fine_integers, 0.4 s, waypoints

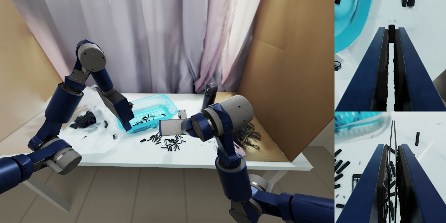R 510 -44 117, 70 5 -71, 7 -100 0, 5. L 523 163 101, 5 -15 -99, -75 -65 6, 3. Base. Head 0 40. Camera 115 1 522, 77 0 -64, 0 -100 0
51017,-4405,11746,-28790,-1022,-11839,526,52342,16330,10143,27504,-12469,1686,263,0,0,0,-1,6982

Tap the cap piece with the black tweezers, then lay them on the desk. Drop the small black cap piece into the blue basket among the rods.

58050,3190,11986,-26376,-7173,-10866,0,59404,16250,9996,24941,-12307,4635,0,-13,16,0,0,6962
